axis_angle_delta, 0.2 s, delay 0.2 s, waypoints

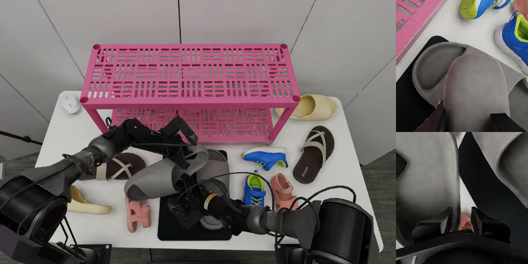R 204 36 106, 49 62 -62, -46 -43 -78, 30. L 299 11 166, 10 -67 -74, -83 -47 32, 23. Camera 2 -3 866, 46 -1 -89, 0 -100 1

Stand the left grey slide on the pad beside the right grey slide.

right position: 0.7 0.8 -0.8; rotation: 0.45 -0.03 -0.89 0.4; gripper: 3.0
left position: 0.1 0.0 0.0; rotation: 0.94 -0.21 0.27 0.7; gripper: 0.0
